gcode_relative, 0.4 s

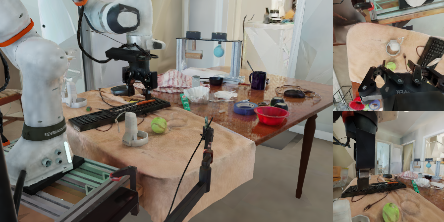R 285 -153 173, -1 1 -100, 17 99 1, 75. Camera -578 -729 492, 83 45 -34, 48 -88 0

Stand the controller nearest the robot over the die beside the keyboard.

G91 G1 X-18.4 Y4.4 Z-1.0 A-0.5 B0.1 C0.2 S74.6
